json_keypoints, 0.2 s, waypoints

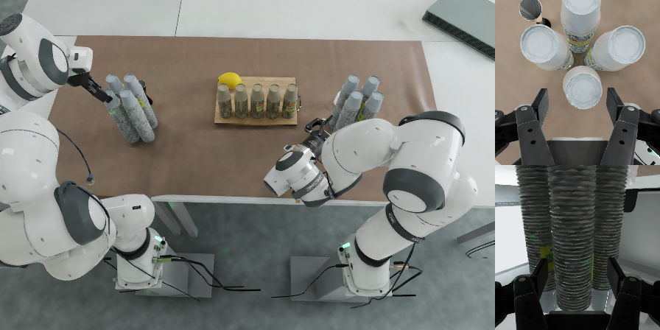R 380 -292 150, 73 -69 0, 69 73 0, 64. L 392 486 276, 19 -19 -96, -71 -71 0, 63. Camera -272 -6 1130, 44 2 -90, 3 -100 -1
{"right": {"points": [292.7, -209.3, 150.1, 350.8, -322.4, 150.1, 408.6, -261.5, 150.4]}, "left": {"points": [368.9, 509.4, 391.4, 362.2, 456.9, 275.9, 421.0, 515.7, 275.7]}}

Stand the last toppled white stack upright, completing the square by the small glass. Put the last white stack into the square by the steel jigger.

{"right": {"points": [268.7, -187.1, 162.2, 323.0, -302.4, 160.8, 383.7, -241.8, 160.8]}, "left": {"points": [355.5, 513.8, 419.1, 348.3, 461.5, 303.1, 408.3, 522.3, 303.5]}}
